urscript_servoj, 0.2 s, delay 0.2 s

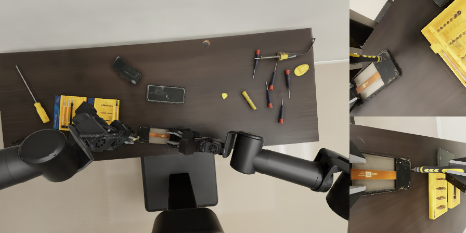R joints -16 -49 74 -117 -19 19 8, 202 24 26, 15 78 -60, 98 -18 0, 34. L joints -90 65 -125 -135 -178 -19 55, 222 165 115, -26 -23 -94, 70 -71 -2, 16. Camera 297 4 714, -1 -1 -100, -9 -100 1
servoj([-0.2835, -0.8483, 1.2990, -2.0383, -0.3373, 0.3385, 0.1394]) # right
rq_move(173) # right
servoj([-1.5650, 1.1297, -2.1828, -2.3520, -3.1088, -0.3338, 0.9654]) # left
rq_move(218) # left

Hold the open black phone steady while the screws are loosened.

servoj([-0.2807, -0.8455, 1.3040, -2.0329, -0.3355, 0.3538, 0.1352]) # right
rq_move(171) # right
servoj([-1.6488, 1.0924, -2.2820, -2.3314, -3.0715, -0.3166, 0.9106]) # left
rq_move(255) # left
